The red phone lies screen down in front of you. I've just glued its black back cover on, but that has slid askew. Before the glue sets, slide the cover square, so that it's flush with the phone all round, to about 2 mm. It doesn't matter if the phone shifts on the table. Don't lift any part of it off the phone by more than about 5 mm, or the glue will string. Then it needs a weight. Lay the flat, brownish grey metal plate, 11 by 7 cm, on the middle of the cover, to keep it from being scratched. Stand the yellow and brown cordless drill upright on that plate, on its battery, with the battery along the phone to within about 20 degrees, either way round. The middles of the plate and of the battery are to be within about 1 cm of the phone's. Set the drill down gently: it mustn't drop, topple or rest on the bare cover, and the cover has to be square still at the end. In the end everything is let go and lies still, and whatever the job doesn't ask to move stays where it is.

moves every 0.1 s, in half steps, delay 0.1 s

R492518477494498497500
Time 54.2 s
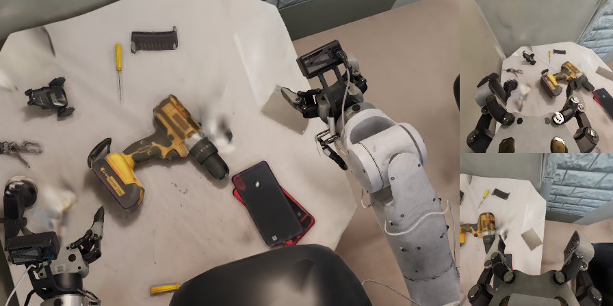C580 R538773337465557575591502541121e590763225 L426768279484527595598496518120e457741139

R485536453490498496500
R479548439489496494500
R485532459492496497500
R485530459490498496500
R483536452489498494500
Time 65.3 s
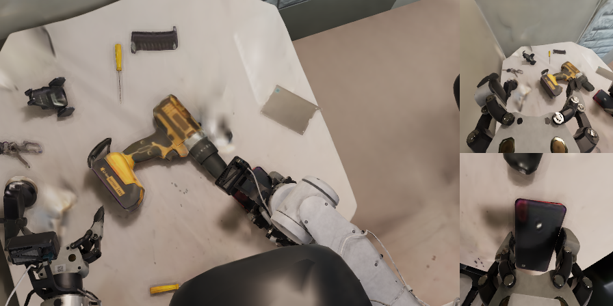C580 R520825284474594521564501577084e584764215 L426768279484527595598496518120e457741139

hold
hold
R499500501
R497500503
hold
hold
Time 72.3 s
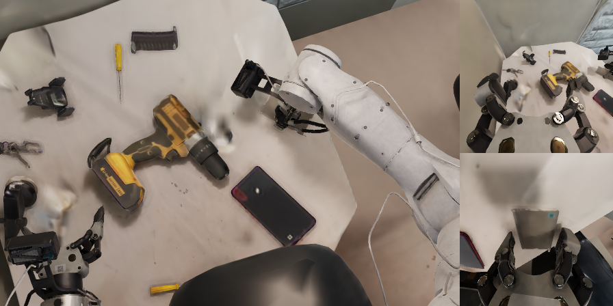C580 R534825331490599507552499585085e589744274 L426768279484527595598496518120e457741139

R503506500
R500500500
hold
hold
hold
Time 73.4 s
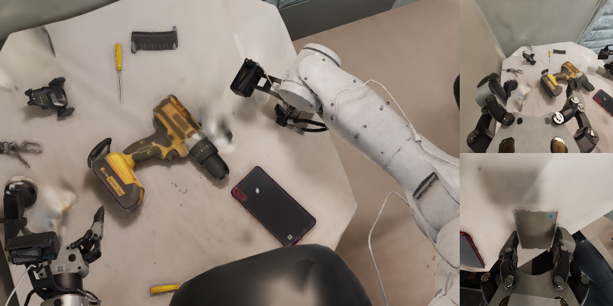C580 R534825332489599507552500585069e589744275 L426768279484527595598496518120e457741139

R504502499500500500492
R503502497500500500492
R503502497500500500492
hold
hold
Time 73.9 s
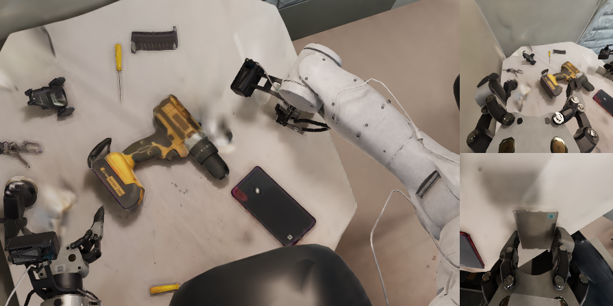C580 R534825332489599507552499585067e590743275 L426768279484527595598496518120e457741139

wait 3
R503476489
R504450479499502499490
R493450459501506501490
R486468441503508503490
R488484425500508503490e542490489
R492488452e531480503
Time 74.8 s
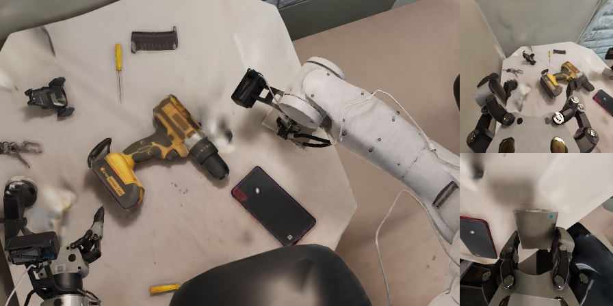C580 R534817321490599507557499582067e597743272 L426768279484527595598496518120e457741139

R493488456501504499490
R486486443501508501490
R482488425500506503490
R492494449e518486502
R486498449500504500490e513484507
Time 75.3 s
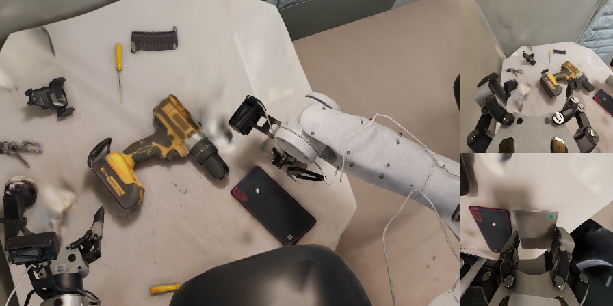C580 R532815307491599508562500578067e603741270 L426768279484527595598496518120e457741139

R485498445503508500490
R478500426500506503490
R486502449
R487502453500502500490e501492507
R486502455500506500490e499488513
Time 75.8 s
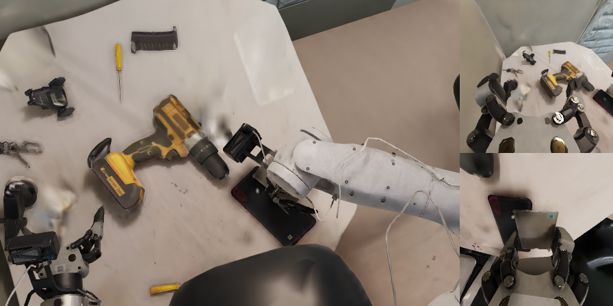C580 R529816293491599509567499574067e605741269 L426768279484527595598496518120e457741139

R485500453500504500490
R487500465
R486500469500502503490
R489500472e497492511
R492498486e497486517
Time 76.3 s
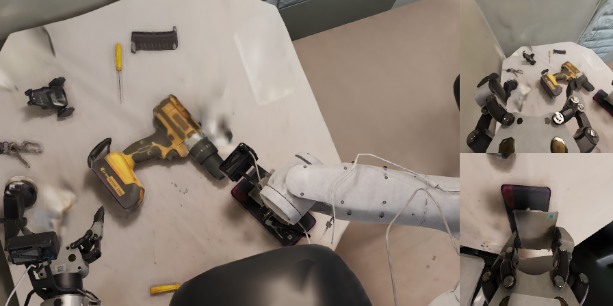C580 R526817284492599509570499571067e605741270 L426768279484527595598496518120e457741139

R494500497
R493506499
R492510494500502500490
R492510494
R492510494e493494510
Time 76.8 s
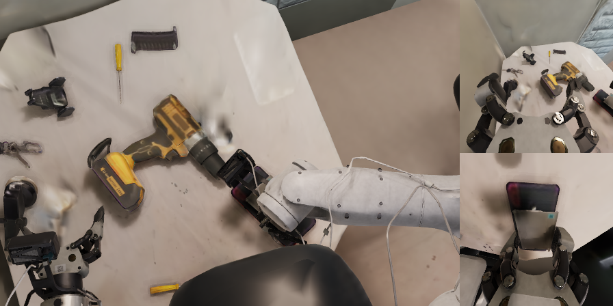C580 R525819282492599509570499571067e604740272 L426768279484527595598496518120e457741139

R493510496e494492511
R496504501
R496498504
R496496501
R496496501
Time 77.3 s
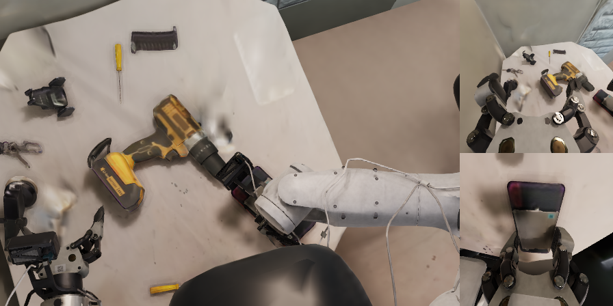C580 R525821281492599509570499571067e603739273 L426768279484527595598496518120e457741139

R496498501
R496498501
R496498501
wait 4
R496502501
R492506503
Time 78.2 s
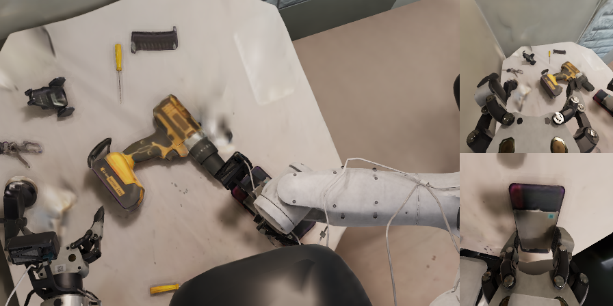C580 R524821281492599509570499571067e602739273 L426768279484527595598496518120e457741139

R494506503500502500514
hold
hold
R500500500500500500493
R500500500500500500491
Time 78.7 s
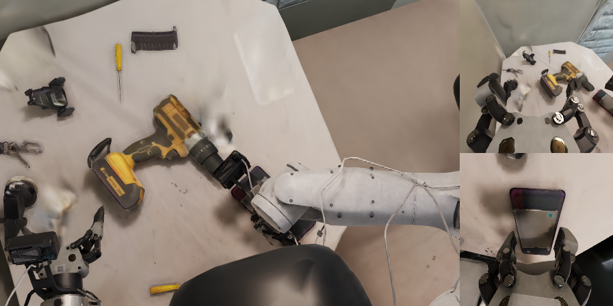C580 R523821281492599509571499570078e601740273 L426768279484527595598496518120e457741139

R500500500500500500493
hold
hold
hold
hold
R508482500501498504517
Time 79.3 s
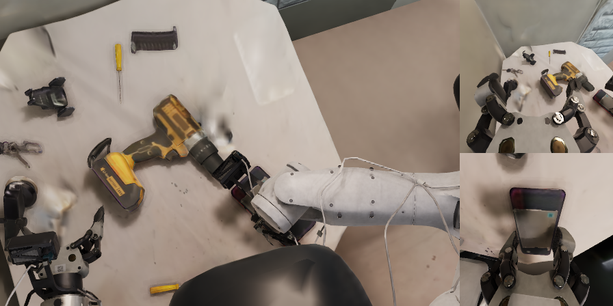C580 R523821281492599509571499570071e603739273 L426768279484527595598496518120e457741139

R516464499504496507517
R531462509510490518515
R537470517513486530505
R552476519513486530506
R552476516513486530500
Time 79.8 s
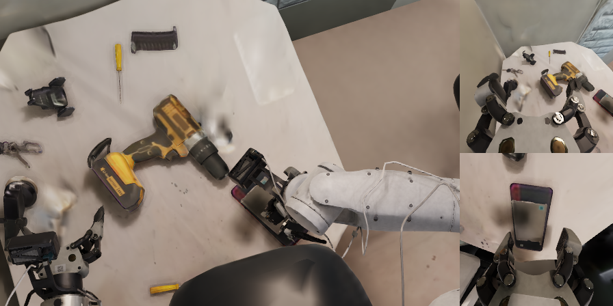C580 R528815284475596515565505576090e616732268 L426768279484527595598496518120e457741139

R554476517513486530506
R555478519513486530500
R555478519511488528506
R554478517511488528505
R555480521514486528506
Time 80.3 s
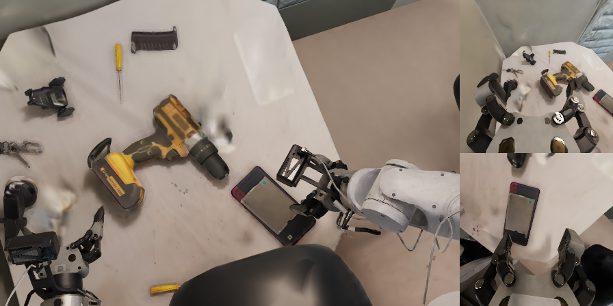C580 R538808290446581520551513585098e634715257 L426768279484527595598496518120e457741139

R558482521514486528500
R559484520513488527506
R558484519513488527505
R556484520513486527507
R556484520511486528500
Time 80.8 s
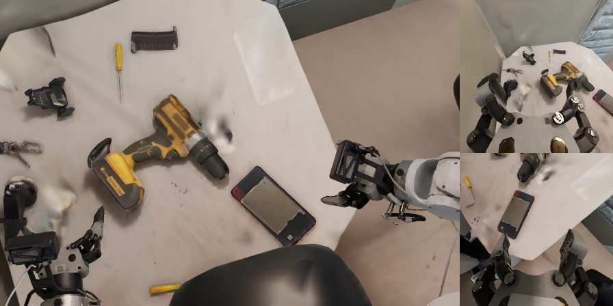C580 R549802295422559520535513593106e640703251 L426768279484527595598496518120e457741139

R555482521511488528506
R555484521513488527500
R534494511507492516500
R530496510506494514500
R525486509508492520500
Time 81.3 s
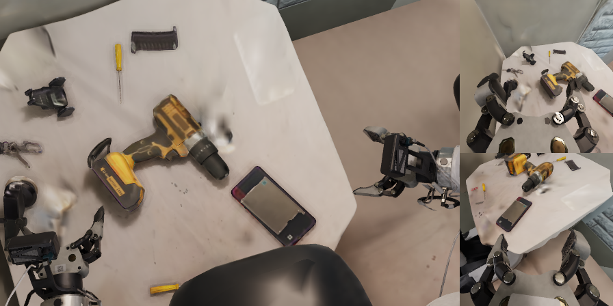C580 R559797300409538516521510597112e639704251 L426768279484527595598496518120e457741139

R532492513508492517500
R520498506503496508500
R516498507501496507507
R514492506503494511507
R517494509504496510505
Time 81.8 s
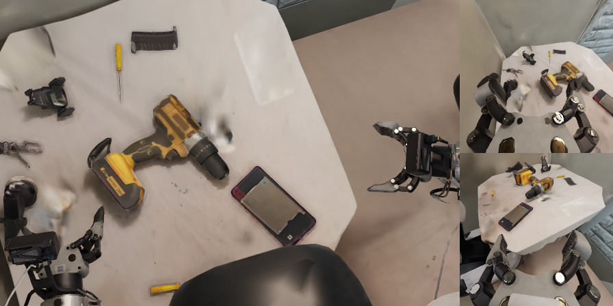C580 R564795302404526512514508599116e638708252 L426768279484527595598496518120e457741139

R513496507504498507500
R511496506504496507500
R511494506503496508500
R513494507503498508500
R508496506
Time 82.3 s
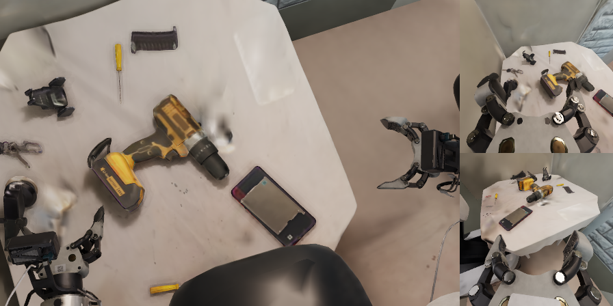C580 R567793303402518510511505599119e637711253 L426768279484527595598496518120e457741139

hold
hold
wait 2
L507506504499504499500e499504504
L527520521494512497500e494518520
L552540541489522497500e487534541
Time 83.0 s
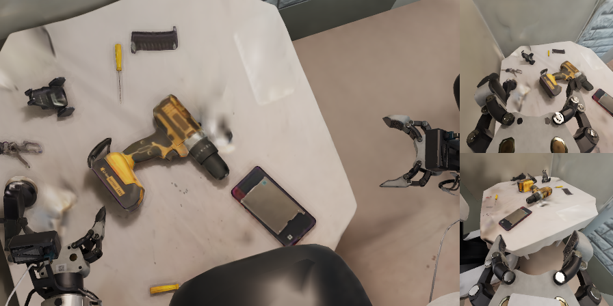C580 R568793304402517510510505599119e636712254 L427769280486528595599496516120e456742141

L582554560486534497500e480548562
L601562571480546500500e474556582
L610566574476554507500e468560602
L609562573476560515500e464554617
L600560567474564525500e460544630
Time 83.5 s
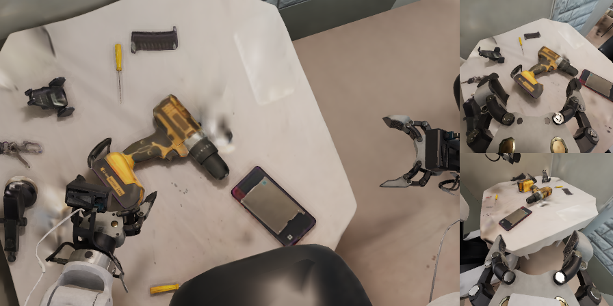C580 R568793304402517510510505599119e636712254 L452786295520546587598497479120e451753159

L576556560473564535500e458532637
L548546554476560544500e458518637
L514534551480556551500e460504633
L487524549483550554500e464492623
L464510549487540552500e468484610
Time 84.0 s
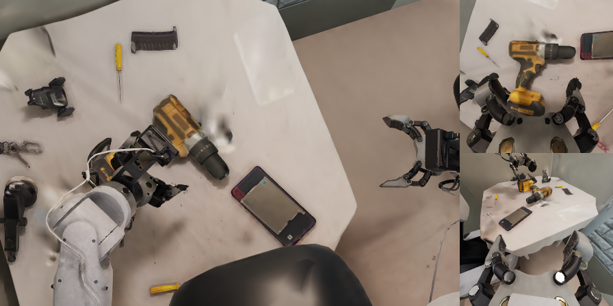C580 R568793304402517510510505599119e636712254 L466799307537575555570517430120e442759190

L456498544490532547500e474480590
L459492535493522535500e480480568
L473492524497512523500e487486541
L489496511499506510500e494494517
hold
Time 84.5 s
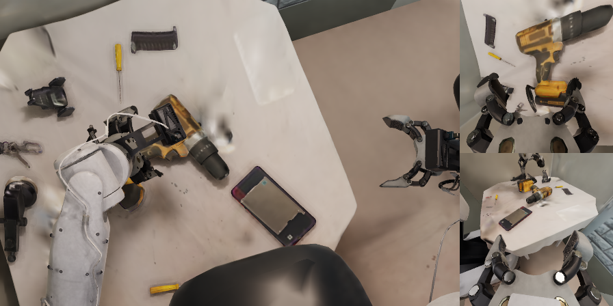C580 R568793304402517510510505599119e636712254 L458799315521588543546529416120e437755208

hold
hold
hold
L501520499489498506493
L500538497477498514493
L504546499472498517489e498478558
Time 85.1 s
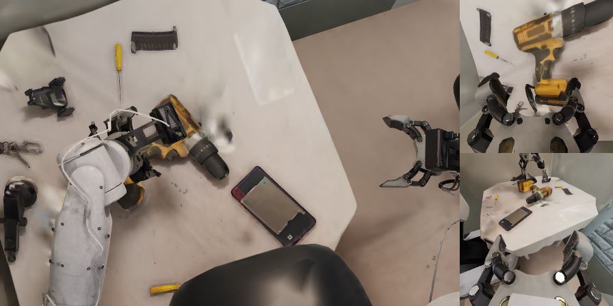C580 R568793304402517510510505599119e636712254 L457802315518591537545526415116e437754211

L503544500472496517492e490470564
L493544499472498520488
L497544500470498518492
L501542501479498513494
L501538501487498507500e491472540
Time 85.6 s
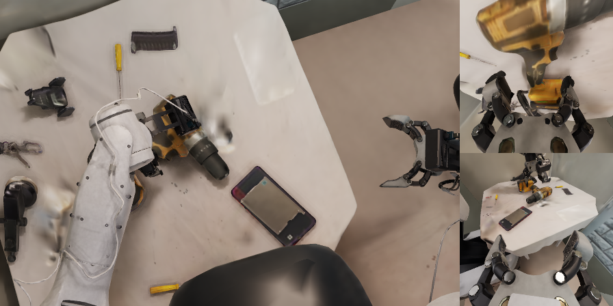C580 R568793304402517510510505599119e636712254 L457815313503599514545511411100e440749225

L499526499493498504500e476474527
L487520501496500507500
L494520503497502506500
L497520500
L500516500496500501500e484480518
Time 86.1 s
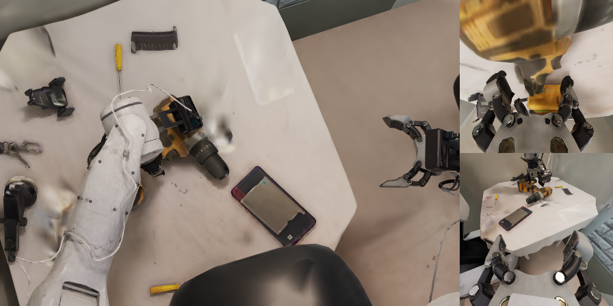C580 R568793304402517510510505599119e636712254 L457821313499600508545508411099e439744231

L500510500e476476518
L487508504
L493512501
L496514499
L500510500e486488508
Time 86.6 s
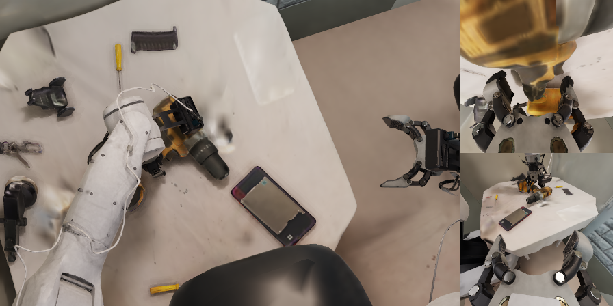C580 R568793304402517510510505599119e636712254 L457824314499600507545506411099e437741234

L500506500500500500460e486488508
L490502501501500504460
L494502500501500501460
L500500500500500500460
L503502497499500499460
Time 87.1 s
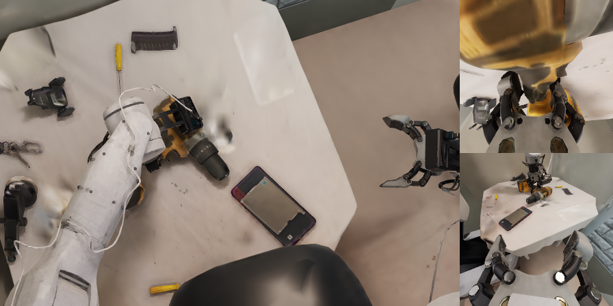C580 R568793304402517510510505599119e636712254 L456825314498600507545507411053e435740235

L504500499500500500460
L504500499500500500460
L504500499500502500460
hold
hold
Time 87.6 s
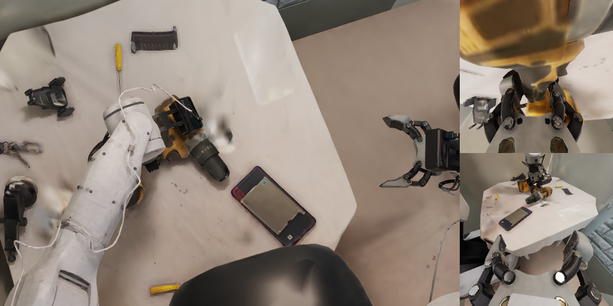C580 R568793304402517510510505599119e636712254 L456825314498600507545507411049e435740235

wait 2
L503480500
L506458500
L521442507509498489490
L537436511517494480490e452492483
L552444504519494476490e452494477
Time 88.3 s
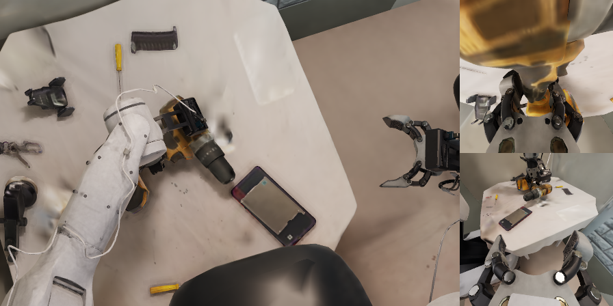C580 R568793304402517510510505599119e636712254 L461819312504600508546506411049e433741233

L555450505519496476490
L542462506514496480490
L547466504516494479490
L552462504520492475490
L547466504516496479490e482504479
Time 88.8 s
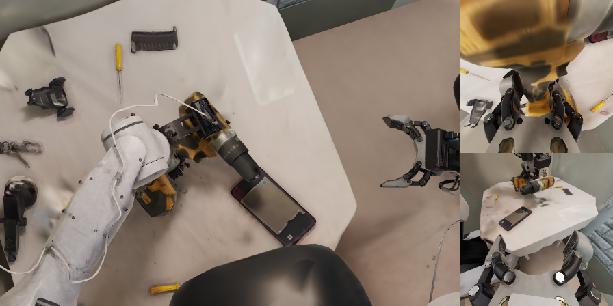C580 R568793304402517510510505599119e636712254 L475811311522595521551507414049e426742226

L545466506517494480490e486504480
L551462506520492477490
L548466503514496480490
L547466504516496479490
L552462510523492475490
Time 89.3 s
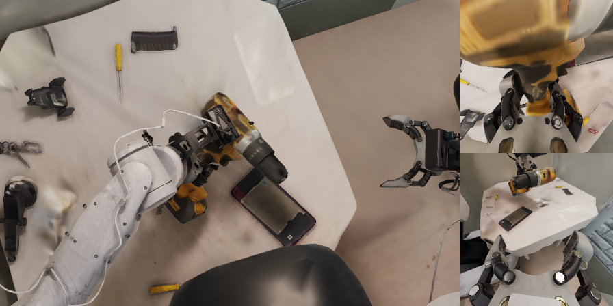C580 R568793304402517510510505599119e636712254 L488805310538586533556507417049e424745219

L545466506517494480490
L545470503517494480490
L554464506523492475490
L545466503516496479490
L541472502517496480490
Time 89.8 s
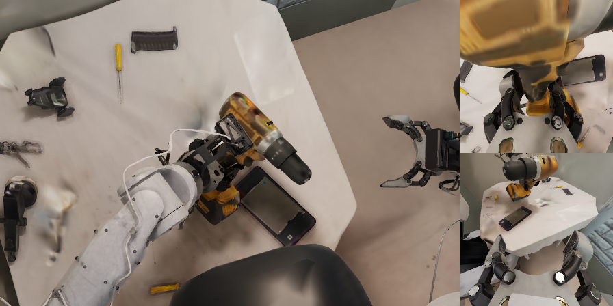C580 R568793304402517510510505599119e636712254 L502800309551572547561508421049e425750211

L549468504526492477490
L564464493528492472490
L562466489528494472490
L552468488530494470490
L547470485531494472490e524518451
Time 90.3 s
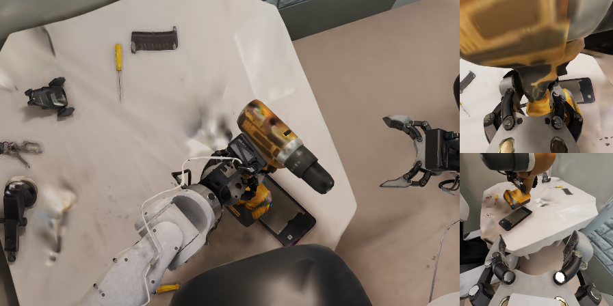C580 R568793304402517510510505599119e636712254 L514794308560549563568511427049e429754202

L535478479531494475490e523516449
L530482476531494478490
L516486487518496487490
L511488486517498489490
L506480489524496487490
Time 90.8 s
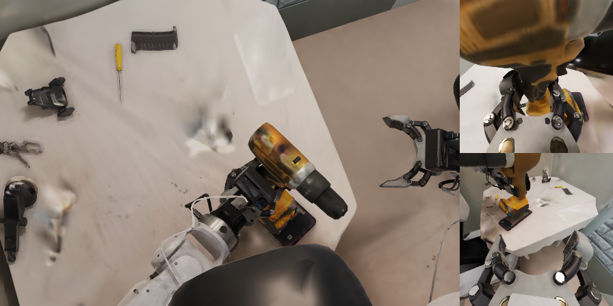C580 R568793304402517510510505599119e636712254 L522791302564524573572515432049e433756192

L509486483523498486490
L504492490514500492490
L501488496513498493490
L500482497516498493490
L504484493517500492490
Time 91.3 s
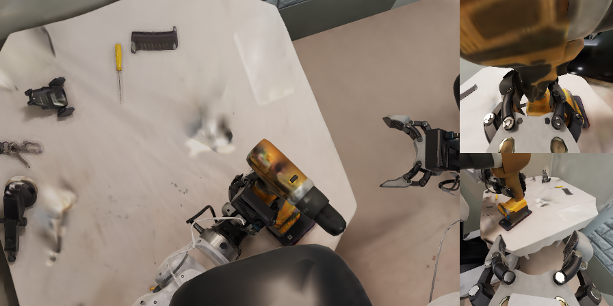C580 R568793304402517510510505599119e636712254 L523790298564509576574518435049e434757188

L503486492517500492490
L501486493516498490490
L501488496513498493490
L501486501508500497490
L501484507
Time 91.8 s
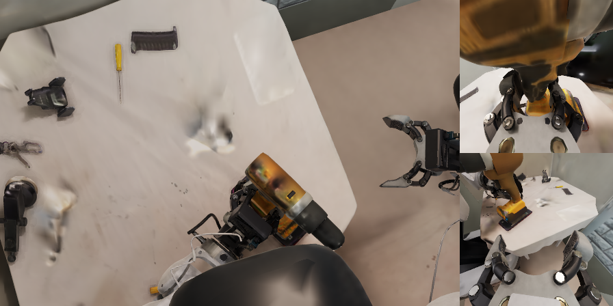C580 R568793304402517510510505599119e636712254 L523790295564499577575519437049e436758187

L500482508
L500480508
L500480508
L500484508
L500490506
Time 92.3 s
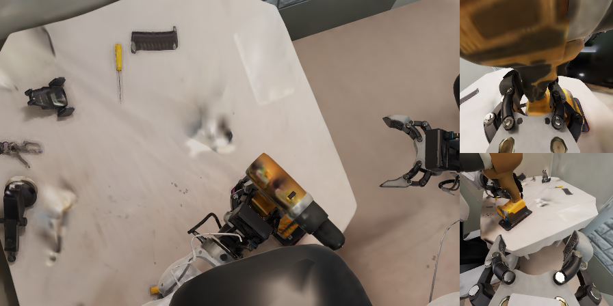C580 R568793304402517510510505599119e636712254 L524789295565497576575520437049e436758187

L499494504
L499496501
hold
hold
hold
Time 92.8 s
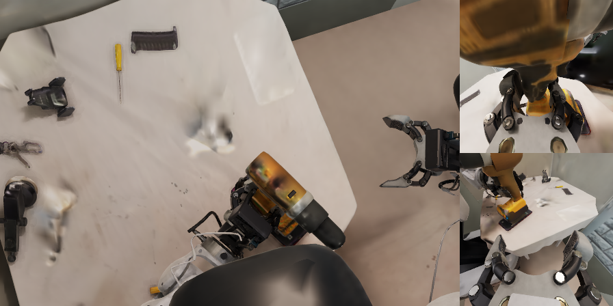C580 R568793304402517510510505599119e636712254 L524788295564496576575520438049e436758187

hold
L497506500
L496512499
L496516499
L497516497
L499514499
L499514499
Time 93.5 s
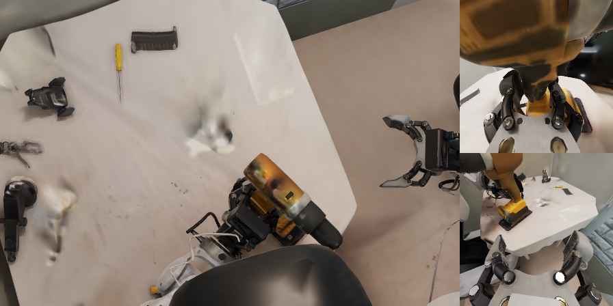C580 R568793304402517510510505599119e636712254 L523790295564496576575521438049e436758187

L501510499
L501506499
L501506499
L501508499
L501508499
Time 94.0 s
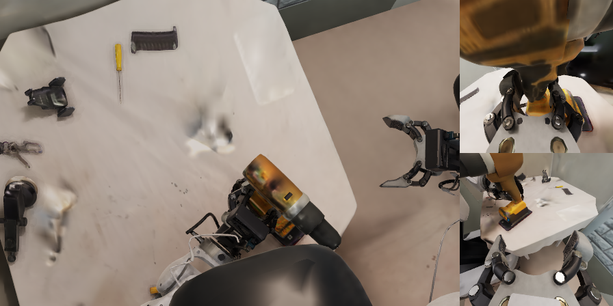C580 R568793304402517510510505599119e636712254 L522792295564496577576521438049e436758187

L501508499
L501508499
L503508500
L504506499
L503506497
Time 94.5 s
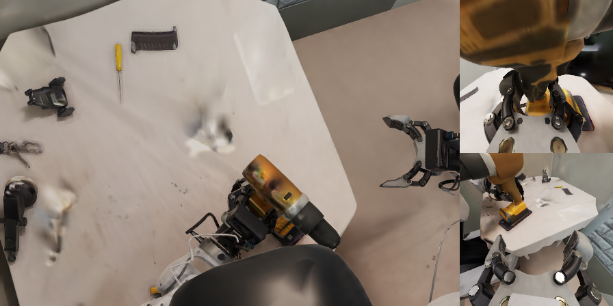C580 R568793304402517510510505599119e636712254 L522793295564496577576521438049e437758188

L503508497
L503510497
L503512497
L500500500500500500490
hold
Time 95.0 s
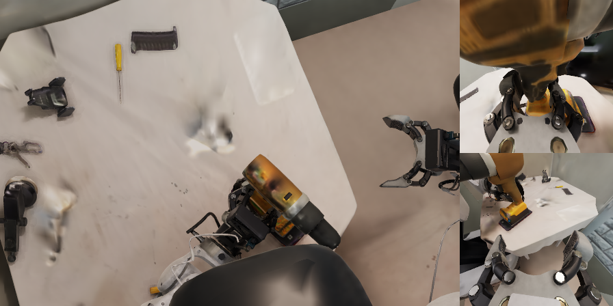C580 R568793304402517510510505599119e636712254 L523793295564495577576521438049e437758188

hold
hold
L500504500500500500514
hold
hold
